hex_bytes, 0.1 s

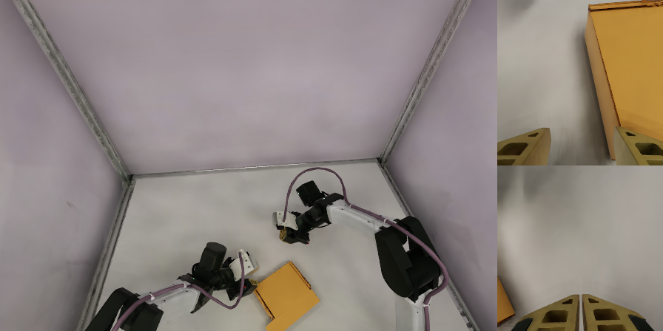R 92 816 420, -63 78 -4, -4 1 100, 0. L -17 834 298, 72 63 29, 41 -5 -91, 39. Camera 884, -2 73 68, 100 3 0

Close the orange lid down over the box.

800800800800800800FFF7F880F80580880D80491E
